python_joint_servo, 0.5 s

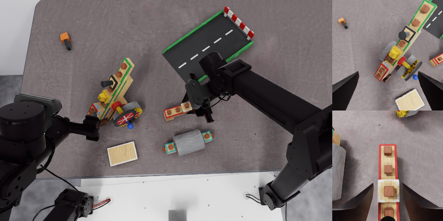R joints 27 110 77 -48 -32 -76, 305 -53 61, -13 54 -83, 97 25 1, 43. L joints -16 52 67 -61 -2 -1, 240 246 259, 67 -16 -72, -23 -97 0, 91. Camera 76 32 765, 30 -1 -95, -5 -100 0
right.servo_j([0.463, 1.922, 1.350, -0.835, -0.566, -1.328])
right.gripper.move(0.043)
left.servo_j([-0.278, 0.899, 1.166, -1.059, -0.042, -0.017])
left.gripper.move(0.091)

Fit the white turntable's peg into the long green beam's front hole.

right.servo_j([0.339, 1.738, 1.392, -1.015, -0.507, -1.216])
right.gripper.move(0.044)
left.servo_j([-0.401, 1.185, 1.473, -1.206, -0.071, 0.328])
left.gripper.move(0.039)
